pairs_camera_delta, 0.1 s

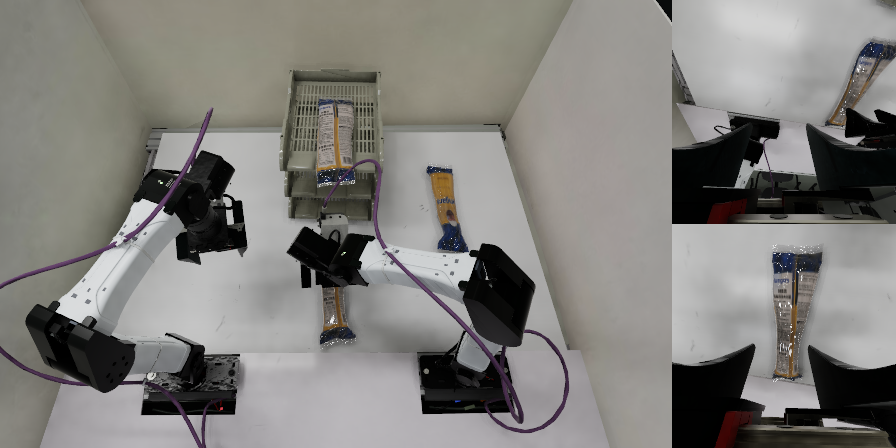R -17 119 911, -13 0 99, 99 -5 13, 85. L -245 62 818, -6 29 96, 98 -16 11, 85. Camera 944, 0 -51 -86

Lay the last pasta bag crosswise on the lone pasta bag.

R: position x=+18 y=+6 z=+2 rotation rx=+0.3 ry=+5.3 rz=-1.1 grip=+1 | L: rotation rx=+0.1 ry=+0.0 rz=+0.0 grip=+1
